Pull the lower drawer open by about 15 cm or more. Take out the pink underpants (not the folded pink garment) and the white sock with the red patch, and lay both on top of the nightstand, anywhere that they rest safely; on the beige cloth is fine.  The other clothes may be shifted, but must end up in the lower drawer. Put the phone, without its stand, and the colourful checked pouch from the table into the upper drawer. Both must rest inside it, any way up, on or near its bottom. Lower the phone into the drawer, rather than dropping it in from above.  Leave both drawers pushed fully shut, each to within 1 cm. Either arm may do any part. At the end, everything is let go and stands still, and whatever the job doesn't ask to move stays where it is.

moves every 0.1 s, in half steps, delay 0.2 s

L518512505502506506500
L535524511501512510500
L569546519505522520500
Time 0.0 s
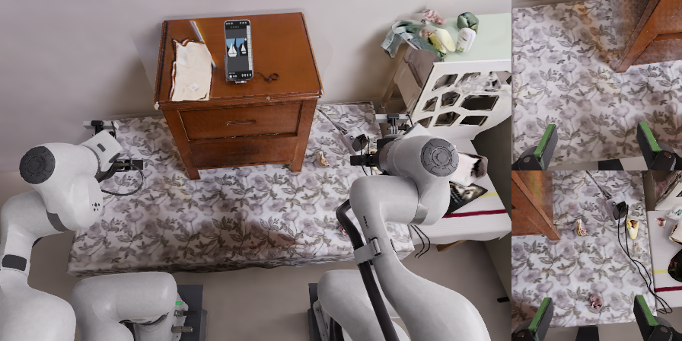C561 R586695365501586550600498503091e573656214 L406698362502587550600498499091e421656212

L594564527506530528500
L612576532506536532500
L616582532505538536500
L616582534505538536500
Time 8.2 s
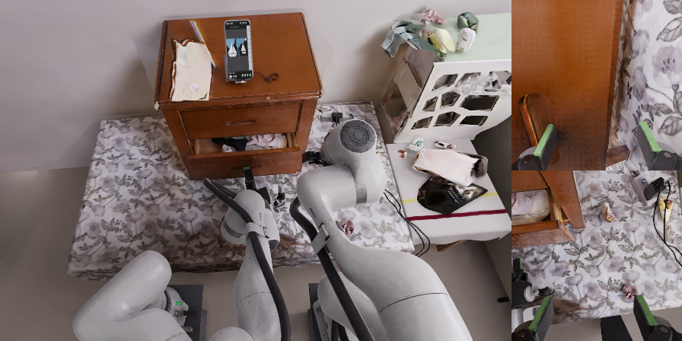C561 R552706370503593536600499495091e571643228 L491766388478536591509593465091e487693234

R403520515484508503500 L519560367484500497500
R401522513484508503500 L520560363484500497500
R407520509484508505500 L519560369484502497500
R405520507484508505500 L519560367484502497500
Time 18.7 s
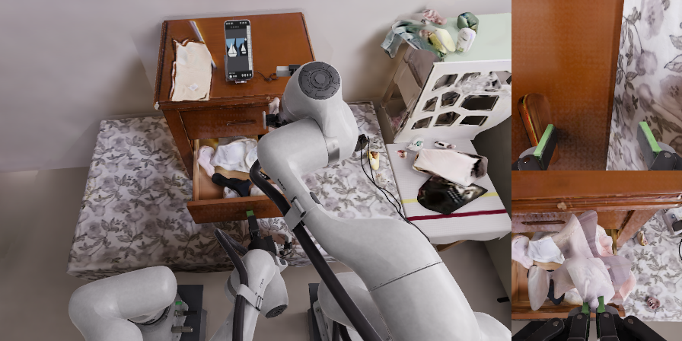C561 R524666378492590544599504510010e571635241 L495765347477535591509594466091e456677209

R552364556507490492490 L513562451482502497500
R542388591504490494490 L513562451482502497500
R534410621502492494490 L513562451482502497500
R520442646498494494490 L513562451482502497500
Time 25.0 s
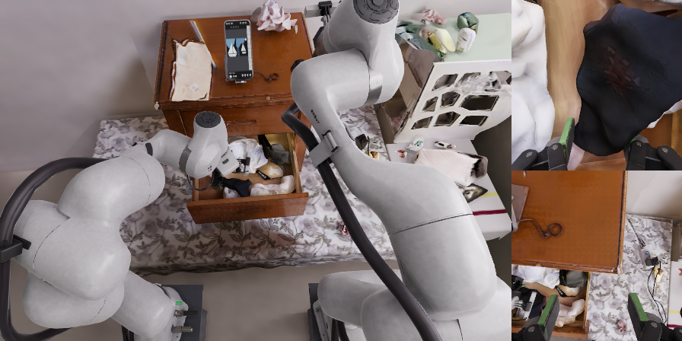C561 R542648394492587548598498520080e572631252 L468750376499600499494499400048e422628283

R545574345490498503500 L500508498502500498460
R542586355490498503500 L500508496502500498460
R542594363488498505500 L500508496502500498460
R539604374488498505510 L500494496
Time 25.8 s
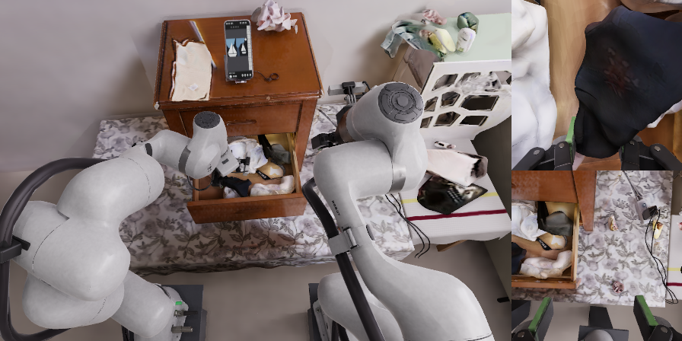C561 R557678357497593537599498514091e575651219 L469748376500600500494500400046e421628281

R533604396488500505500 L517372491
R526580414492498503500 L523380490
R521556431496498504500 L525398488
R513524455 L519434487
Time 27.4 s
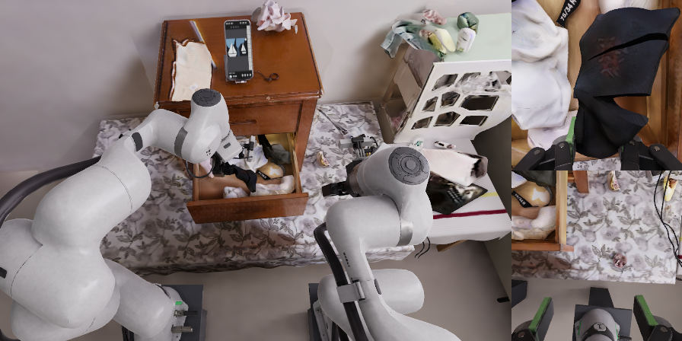C561 R563696340496595531599500514091e577668205 L472727375500600500495500400045e418627274

hold
hold
hold
hold
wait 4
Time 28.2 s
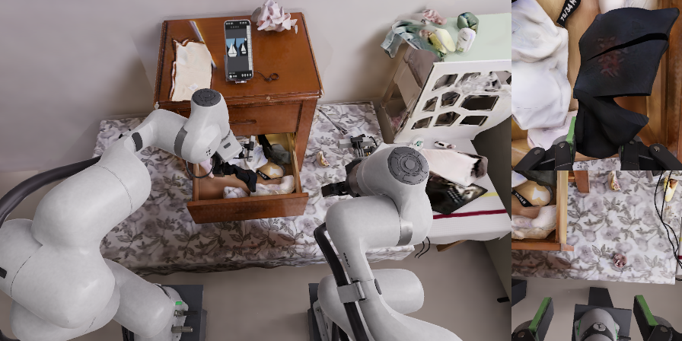C561 R563696340496595531599500514091e578667205 L472727375500600500495500400045e418627273

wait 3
L522502502500498500490
L546502501500494500490
L594502507500488500490
L634504511500484502490
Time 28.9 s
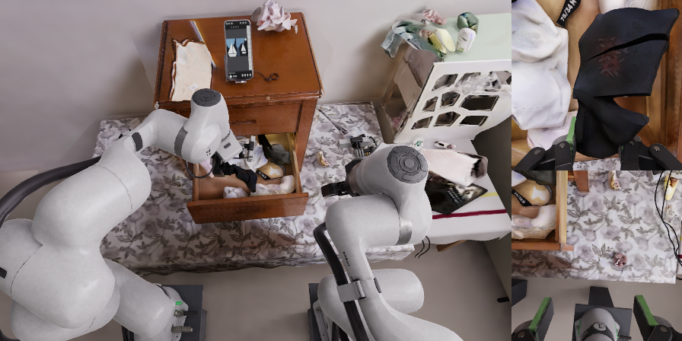C561 R563697340496595530599500514091e578667206 L473727375500600500496500400045e419627274

L655516519500482502490
L661528523498482502490
L624554527498486502490
L590574528498490500490
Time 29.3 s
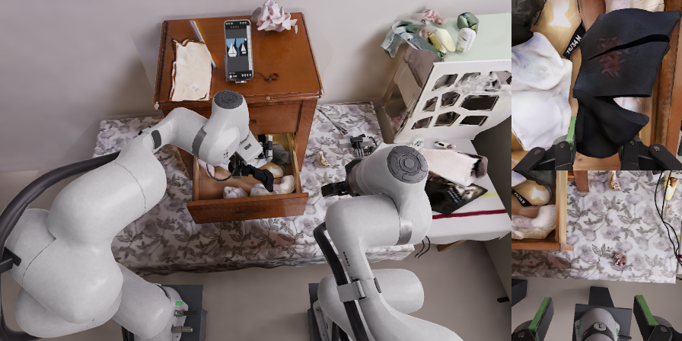C561 R563697340496595530599500514091e578667206 L491727374500600501504501400045e424628279

L552586530500494500490
L530586526
L519568521
L515552517
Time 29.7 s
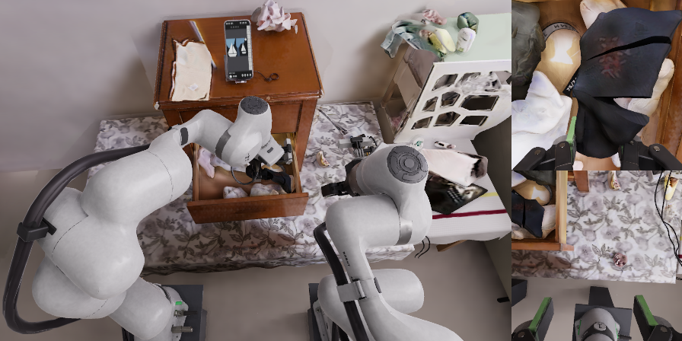C561 R563696340496595530599500514091e578667206 L501737375500600499508499400044e430629288

L511532513504500500514
L509520511504500500511
L507512511504500500512
L507510511504500500505
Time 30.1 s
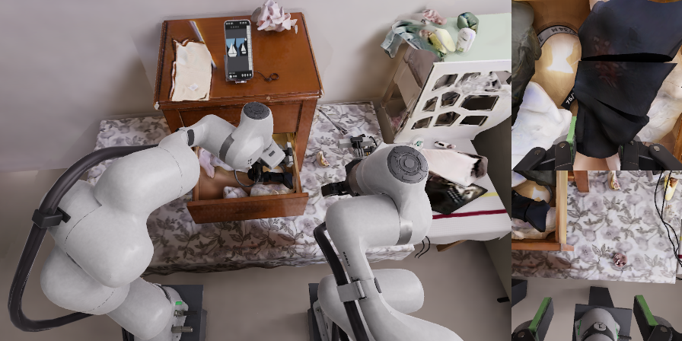C561 R563696340496595531599500514091e578667206 L502742376500600498508498400051e432630291

L507510511
L507510511
L507510509
L506510506
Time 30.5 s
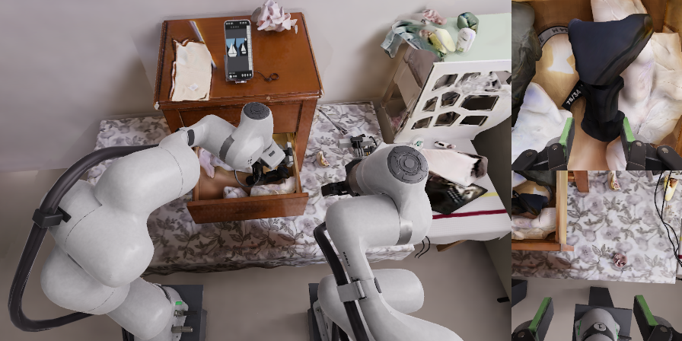C561 R563696341496595531599500514091e578667206 L502742376500600498508498400056e432631291

L504508504
L502504504
hold
L498482502
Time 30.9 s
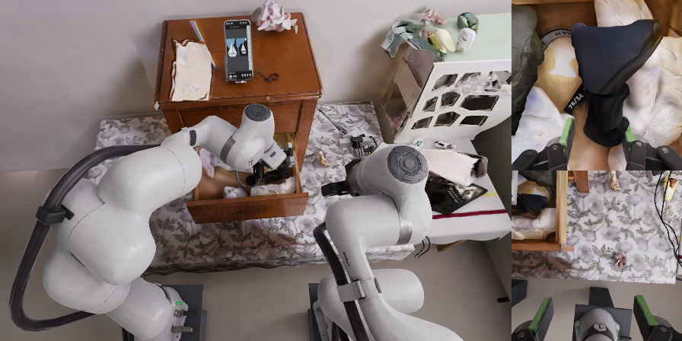C561 R563696341496595531599500514091e578667206 L503744377500600499508499400056e433631292

L498464502
L492434497
L486408493
L460406469494500502485
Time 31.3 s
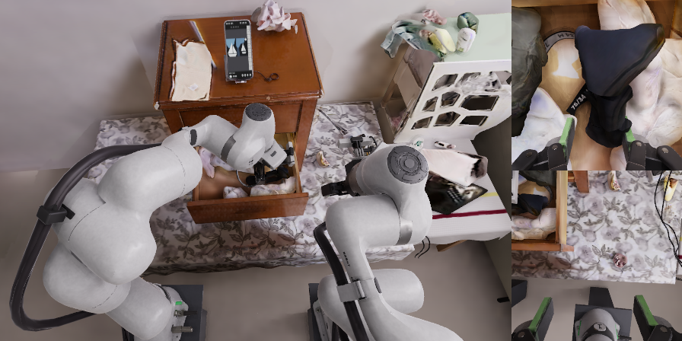C561 R563696341496595531599500514091e578667206 L503740378501600501508501400056e432630291

L440414448490500501485
L419444426484500499470
L408470411480500497480
L403492401478502494466
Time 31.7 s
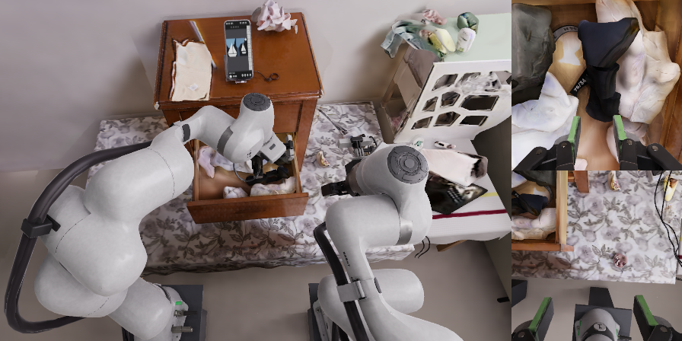C561 R563696341496595531599500514091e578667206 L497730374499600498510498400036e428629284

L403500399478502494476
L420500412480504495480
L439496426484504493490
L464492445488504493494
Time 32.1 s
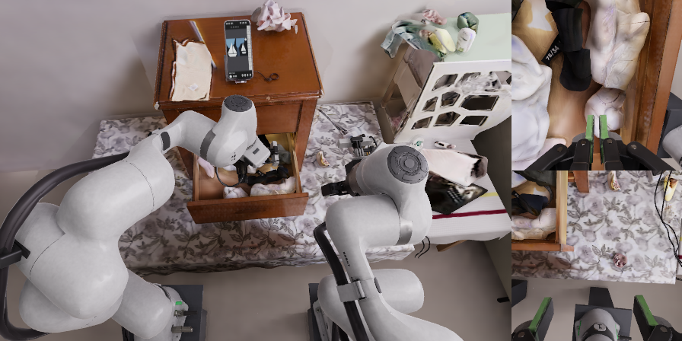C561 R563696341496595531599500514091e578667206 L485730364498600491510491401003e422628277

L479492460490504493500
L488492471492504493500
L492492475492504493500
L494492477492504493500
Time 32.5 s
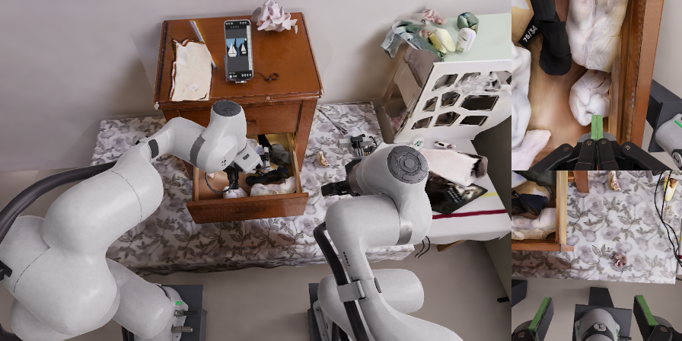C561 R563696341496595531599500514091e578667206 L483730361498599489510490401000e420627273

L494492477492502493500
L493492483494502494500
L493494489
L494496494
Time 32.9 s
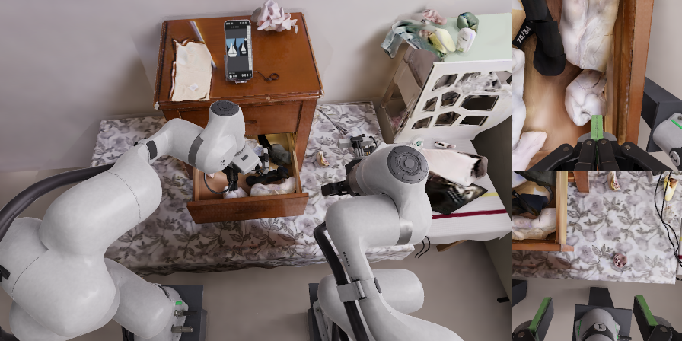C561 R563696341496595531599500514091e578667206 L482730359500599487509487401000e419627272

L498498496
hold
hold
L502502502
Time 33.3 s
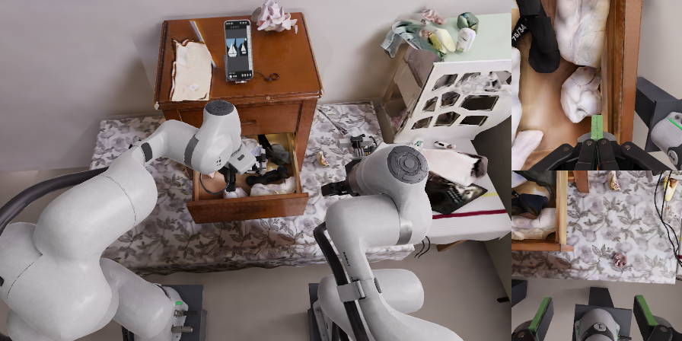C561 R563696341496595531599500514091e578667206 L481729358502599486508486401000e418627270

L502502502
L502502502
L502502502
L502502502
L502502502
L502502502
L502502502
L502502502
L502502502
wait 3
L504498502
L504498502
L504514504
L504530506
L503556508
L501578510
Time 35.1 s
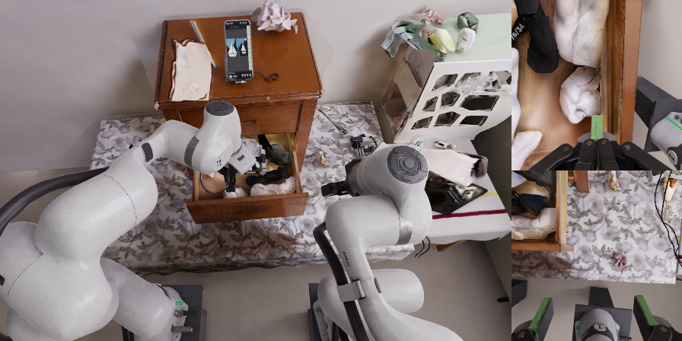C561 R563696341496595531599500514091e578667206 L481730358501599486508486401000e419627272

L500582506
L500576504
L494560506
L485548509
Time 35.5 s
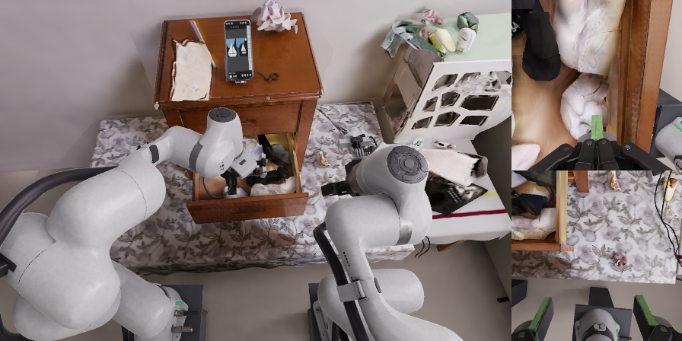C561 R563696341496595531599500514091e578667206 L482741359501599485509485402000e421627275

L471536516
L456532525
L442528530
L433528533
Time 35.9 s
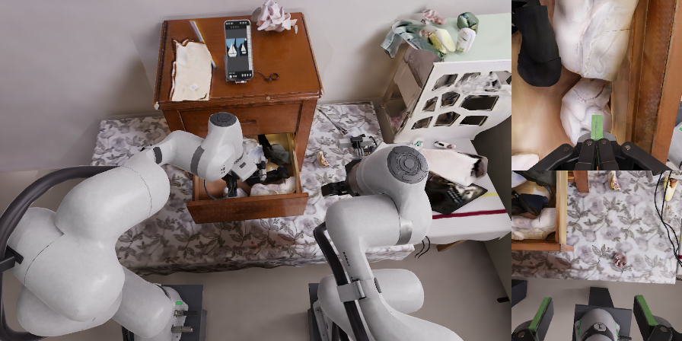C561 R563696341496595531599500514091e578667206 L481743360501599486509486401000e422628277

L436514530
L442500524
L453478517502504504514
L463454511502504504513
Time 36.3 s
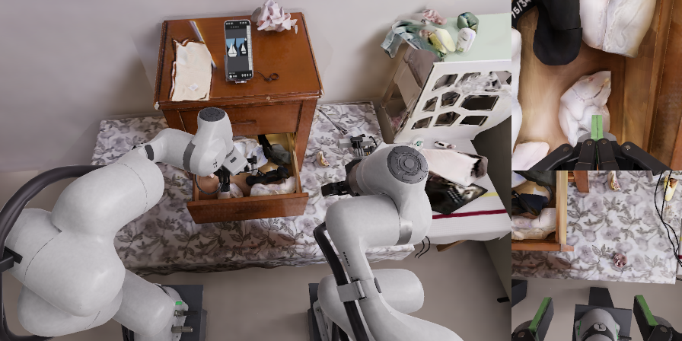C561 R563696341496595531599500514091e578667206 L474743365503599486510485402000e421628278

L469446510502506504530
L469444510502506504520
L467454510502506504540
L465464510502506504530
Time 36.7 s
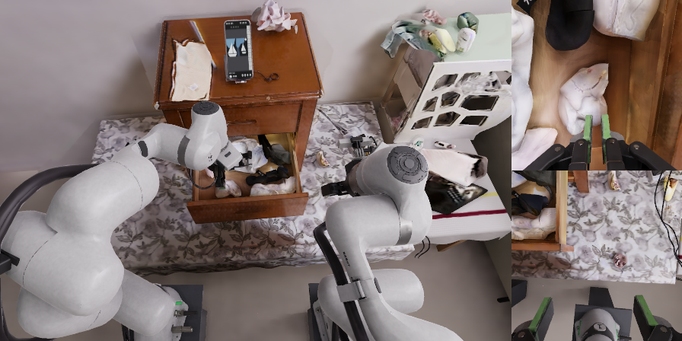C561 R563696341496595531599500514091e578667205 L471738367503599486509486401024e421627277

L465470510500508504539
L465474510500508504529
L469476508500506504526
L472480506500506504517
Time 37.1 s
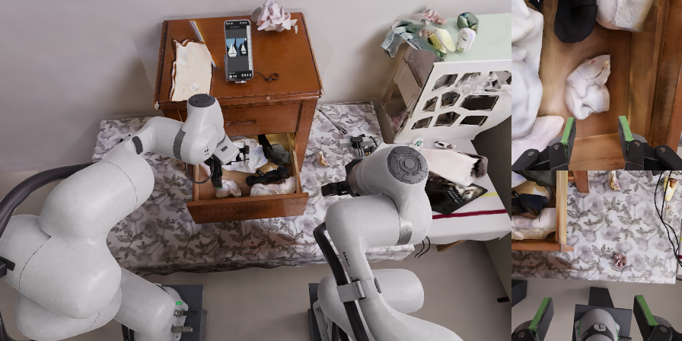C561 R563696341496595531599500514091e578667205 L469734369502599486507486401063e420627276

L476486502500504504507
L478490498
L480492499
L480492499
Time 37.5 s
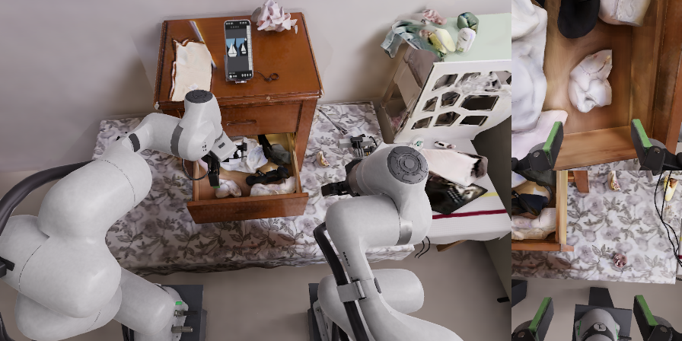C561 R563696341496595531599500514091e578667205 L468733370502599486506486401080e420627276

L480492499
L484492499
L490494497
L494496498
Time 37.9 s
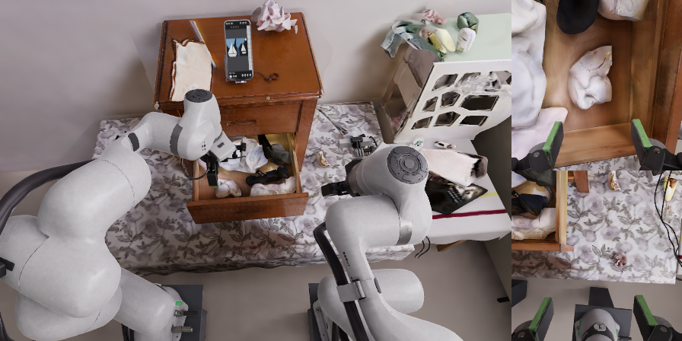C561 R563696341496595531599500514091e578667205 L466732370501599486506486401080e419627276

L498498498
hold
hold
hold
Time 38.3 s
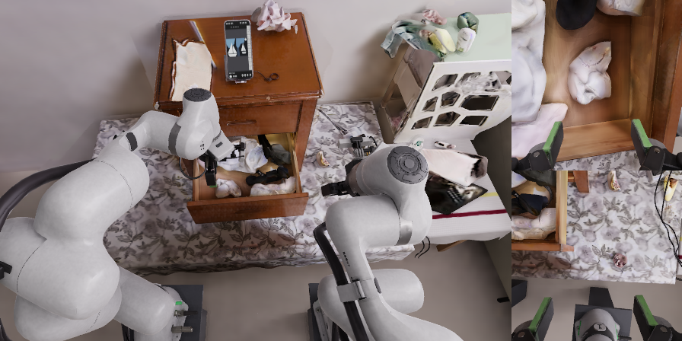C561 R563696341496595531599500514091e578667205 L465732370500599486505486401080e419627275

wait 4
L508514501502504500500
L516526503504508498500
L526548506506512498500
L537568511510516499500
L535576511508514501500
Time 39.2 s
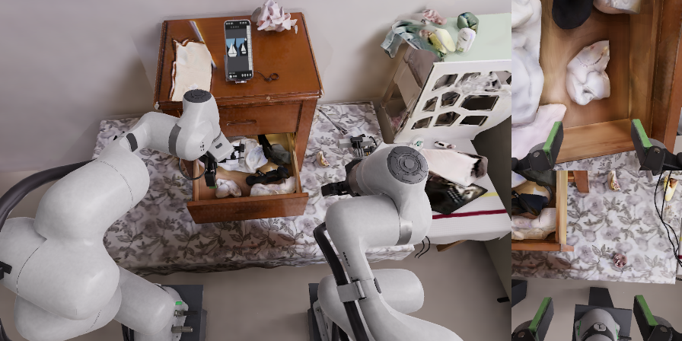C561 R563696341496595531599500514091e578667205 L465733369500599486502486401080e420627276

L530576508506510500500
L522568508504506500500
L516562507
L512558505
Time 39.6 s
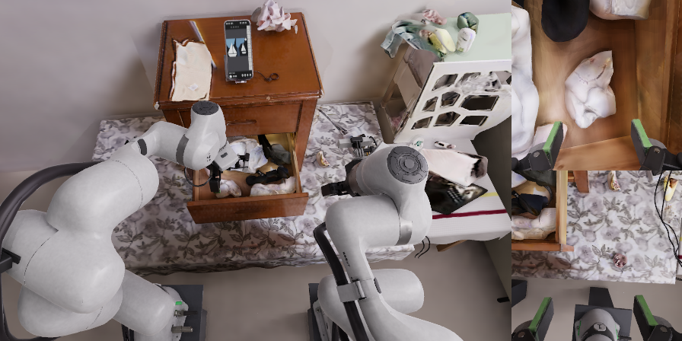C561 R563696341496595531599500514091e578667205 L468743369499599488497488401080e421628279

L512556505
L514546505
L514536505
L514524507
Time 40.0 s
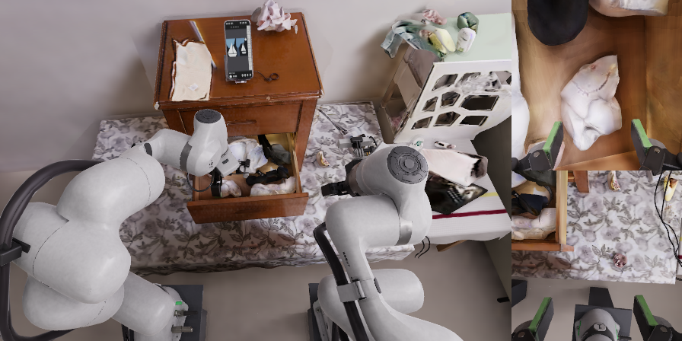C561 R563696341496595531599500514091e578667205 L468751369499599488496488401080e423628282

L514514507
L514510507504500498460
L514508507504500498460
L514508507504500498460
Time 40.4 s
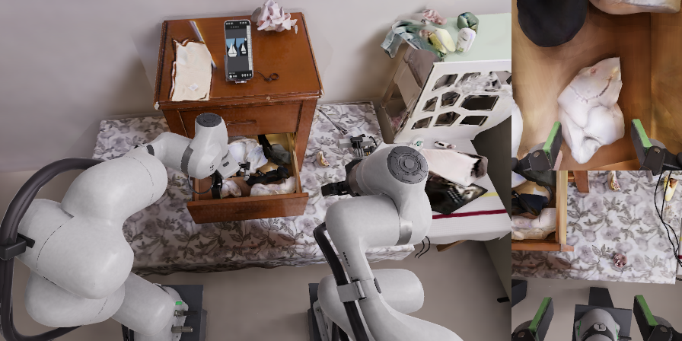C561 R563696341496595531599500514091e578667205 L468753369499599488496488401076e423628283

L514508507504500498460
L512508505502500498460
L508514497500500500460
L504516494498500500460
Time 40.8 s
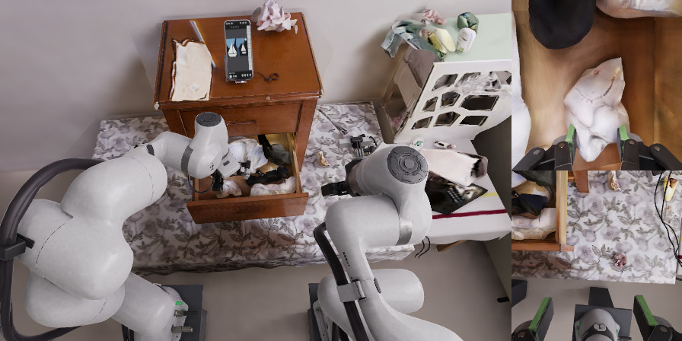C561 R563696341496595531599500514091e578667205 L469752370500600490496490401040e423628283

L504516494498500500461
L505516492498500500462
L505516492498500500462
L505516492
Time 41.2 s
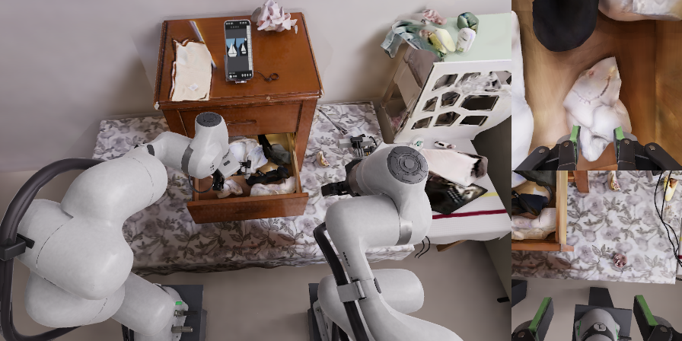C561 R563696341496595531599500514091e578667205 L470752370500600490496490401038e423628282

L505516492
L505516492
L505516492
L505516492
L504502494
L504488496
L504462498
L504436500
L504410504
L502390506500498500490
L492370503504492500490
L482358501508488501490
L472348498512482501490
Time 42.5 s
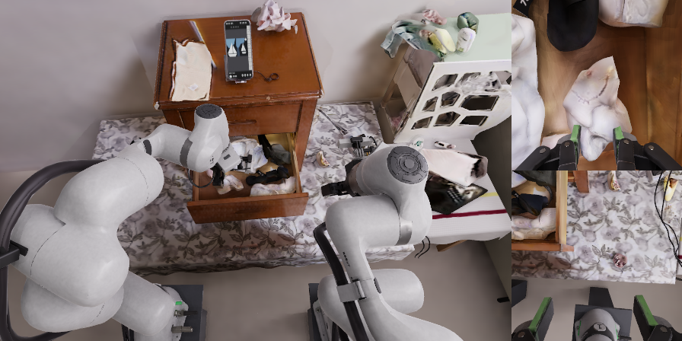C561 R563696341496595531599500514091e578667205 L471741372500600491496491401037e421628278

L464342495514478503490
L464362493512480503490
L468384494510482503490
L476424492506486502490
